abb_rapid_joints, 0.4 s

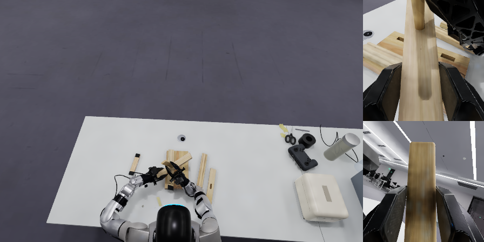R joints -42 -4 36 72 -22 -79 -31, 337 40 190, 48 64 60, 45 -77 45, 28. L joints -26 56 -35 -5 -49 14 -31, 328 66 115, 47 -81 -35, -86 -51 1, 34. Camera -97 -5 1207, 57 -1 -82, 2 -100 3
T_ROB_R: MoveAbsJ [-41.8,-4.2,35.8,71.9,-21.6,-79.3,-31.2], vmax, fine, tool0;
T_ROB_R: g_MoveTo 28.3;
T_ROB_L: MoveAbsJ [-26.4,55.9,-34.8,-5.2,-49.4,14.4,-30.7], vmax, fine, tool0;
T_ROB_L: g_MoveTo 33.8;

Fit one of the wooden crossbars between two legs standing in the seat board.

T_ROB_R: MoveAbsJ [-40.7,-4.3,35.6,70.4,-20.0,-77.3,-29.2], vmax, fine, tool0;
T_ROB_R: g_MoveTo 0.0;
T_ROB_L: MoveAbsJ [-26.4,55.8,-34.9,-5.0,-49.3,14.5,-30.8], vmax, fine, tool0;
T_ROB_L: g_MoveTo 59.7;
